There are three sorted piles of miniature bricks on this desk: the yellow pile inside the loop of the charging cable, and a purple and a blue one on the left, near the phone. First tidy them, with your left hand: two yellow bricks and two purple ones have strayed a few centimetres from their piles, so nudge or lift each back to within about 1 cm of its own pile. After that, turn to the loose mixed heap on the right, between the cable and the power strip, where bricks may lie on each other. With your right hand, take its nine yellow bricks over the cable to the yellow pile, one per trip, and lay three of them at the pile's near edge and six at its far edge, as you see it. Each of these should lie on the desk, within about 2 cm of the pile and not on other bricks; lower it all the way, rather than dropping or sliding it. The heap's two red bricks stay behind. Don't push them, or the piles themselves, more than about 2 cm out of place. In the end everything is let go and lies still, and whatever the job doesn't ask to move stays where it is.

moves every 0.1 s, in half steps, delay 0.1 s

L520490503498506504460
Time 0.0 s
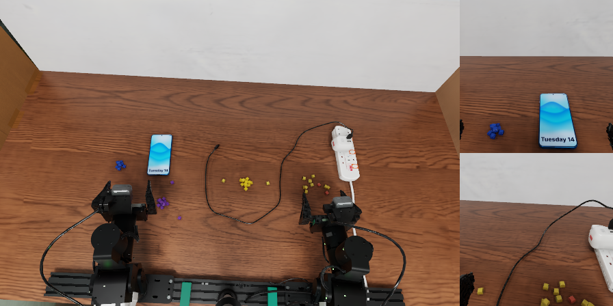C563 R568680311494511599600495506095 L438676317493512599599511506095

L538478504494512508460
L563488511485518517460
L573488515479520521461
L587504522471522527473
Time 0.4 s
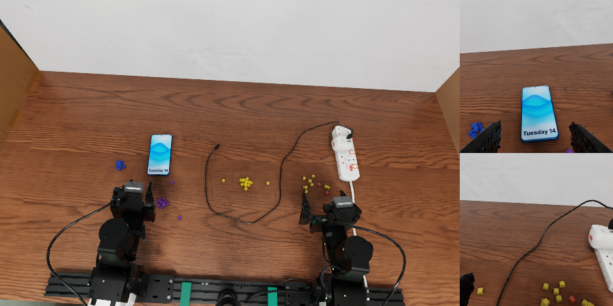C563 R568680311494511599600495506095 L450679318507524597598517489025

L593508528469524531491
L610512531467528534500
L620514535466530536500
L634516538464536536500
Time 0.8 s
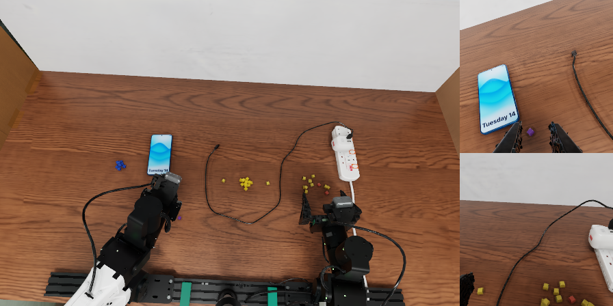C563 R568680311494511599600495506095 L471687321519550584588529463017

L644518540460538536500
L652524537457544534500
L662522537457548530500
L666524535457550528500
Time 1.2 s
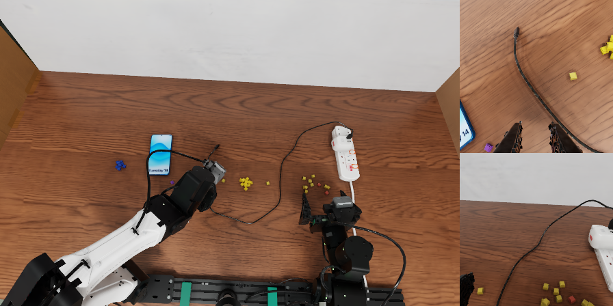C563 R568680311494511599600495506095 L493696326519578560569534435017

L668528530455552526500
L661530527457550524500
L657528527457548522500
L645526523461544518500
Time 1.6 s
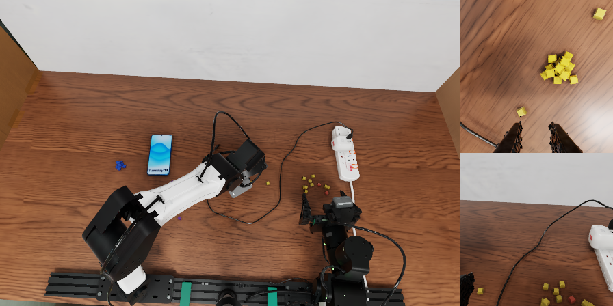C563 R568680311494511599600495506095 L517704330511595529543522413017

L635526522465542514500
L615526515470536511500
L601528513476532507500
L572526507484524503500
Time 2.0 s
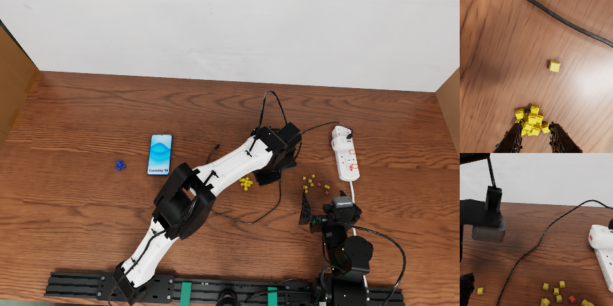C563 R568680311494511599600495506095 L535709332502600509525508403017

L550524506492516496500
L520526495492508500500
L503532488490504502500
L501530488492504504500
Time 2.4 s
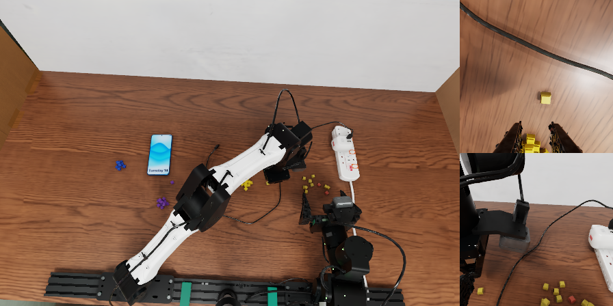C563 R568680311494511599600495506095 L539713333501600505519504402017

L504526490492502502500
L504522492494502502500
L506518492
L506512494
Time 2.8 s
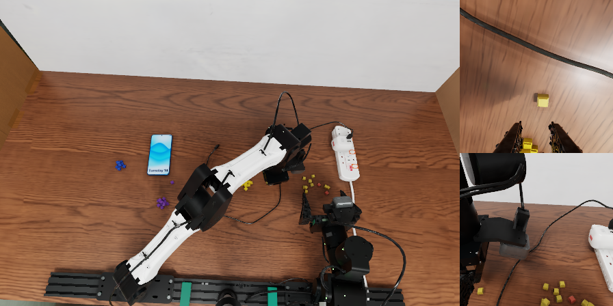C563 R568680311494511599600495506095 L538715332500600503519503402017

L506510494
L506510494
L506510494
L506510494
L506504496
L504500498
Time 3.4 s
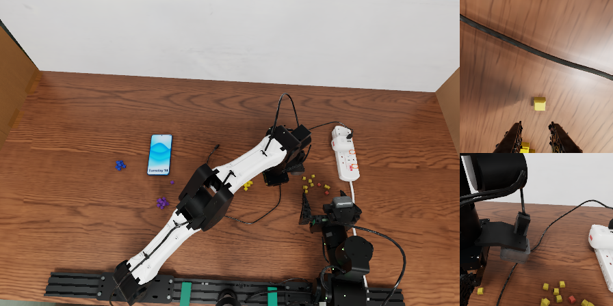C563 R568680311494511599600495506095 L539717331500600501518501402017

L504496502
L502496502
hold
hold
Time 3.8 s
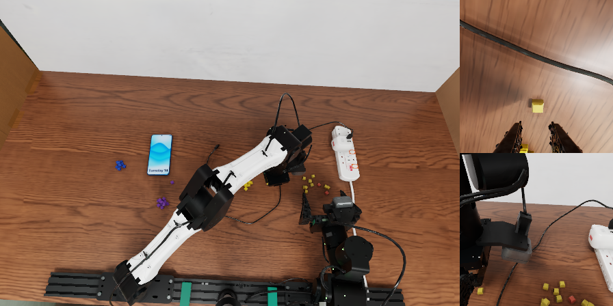C563 R568680311494511599600495506095 L539716331500600502518501402017

hold
L500510500498498500500
L500520498498494502500
L500530498496494502500
L498536498496494504500
L498534500496496502500
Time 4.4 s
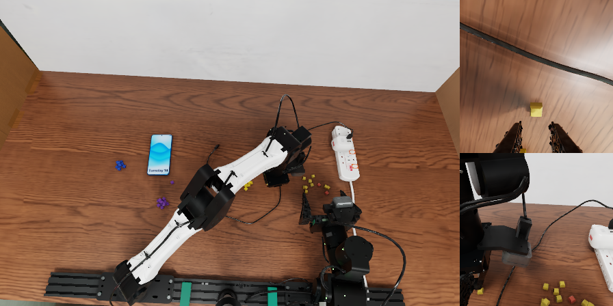C563 R568680311494511599600495506095 L539720331499600500518500402017

L500528502
L500520502
L498518500
L494518498498496504500
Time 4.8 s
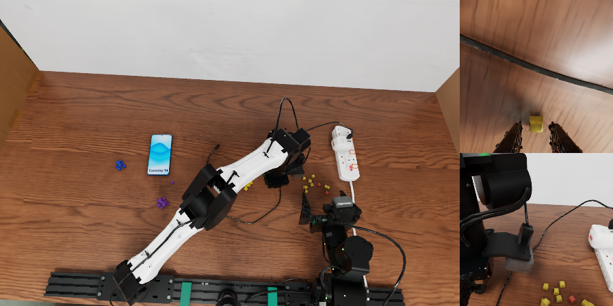C563 R568680311494511599600495506095 L540722331500600500518500402017

L492518496496496504500
L492516496498496504500
L496510500
L494506498
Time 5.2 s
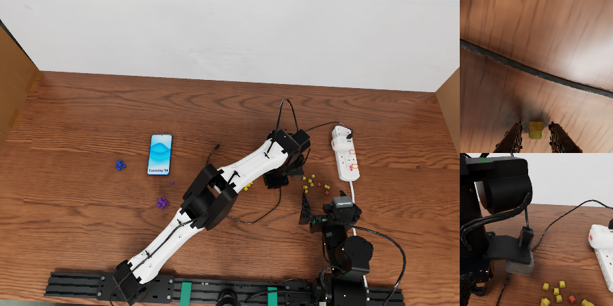C563 R568680311494511599600495506095 L539723331499600499519499402017

L494506498
L494506498
L496504500
L496504500
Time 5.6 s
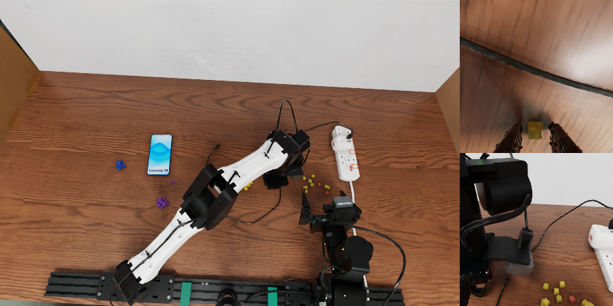C563 R568680311494511599600495506095 L539724331498600499520499402017

hold
hold
hold
L498500500500500502489
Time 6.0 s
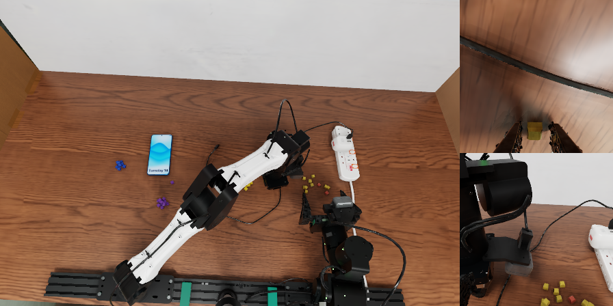C563 R568680311494511599600495506095 L539724331498600499520499402017

L498502500500500502489
hold
hold
hold
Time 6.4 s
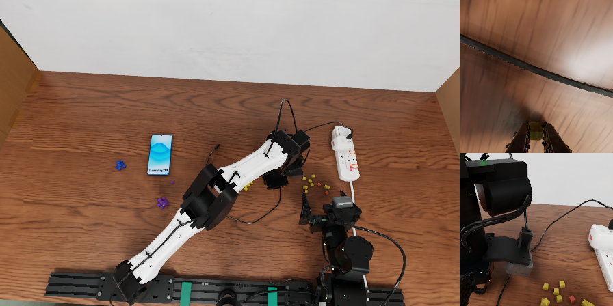C563 R568680311494511599600496506095 L539724331498600499520500402007

hold
L506468504504500494500
L510436508508500490500
L508426504508500490500
L506414504507500488500
L494410506511512485500
L478412507511524485500
L460428504512540489500
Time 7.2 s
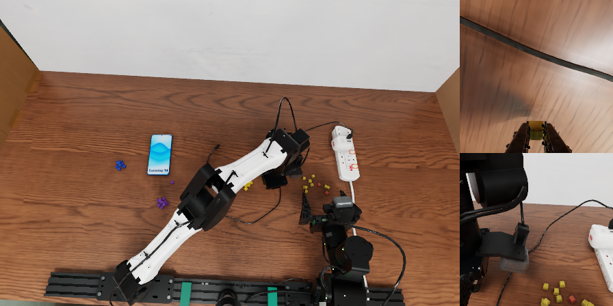C563 R568680311494511599600496506095 L536719329498600500517500401007

L446442506512548491500
L454460510510540494500
L473468513508528494500
L491488512504518496500
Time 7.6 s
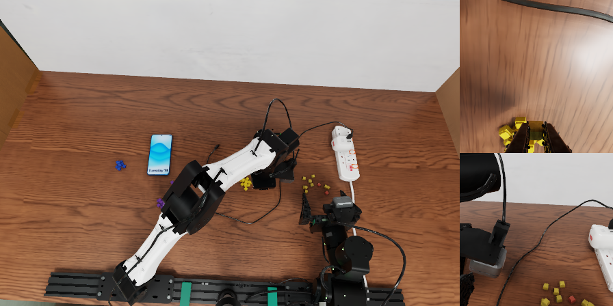C563 R568680311494511599600496506095 L529717328499600501499501400007

L494506508502512500500
L496504510502506498500
L494504508
L494502508
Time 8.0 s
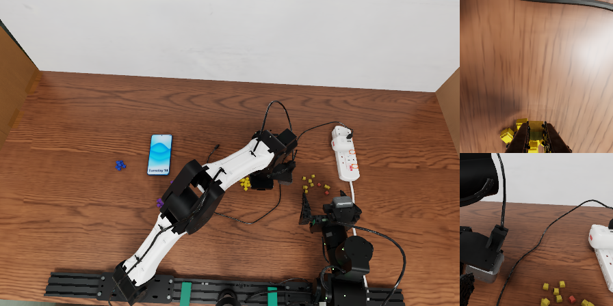C563 R568680311494511599600496506095 L529719328499600501496500400007

L496498508
L496496510
L496496510
L496496508
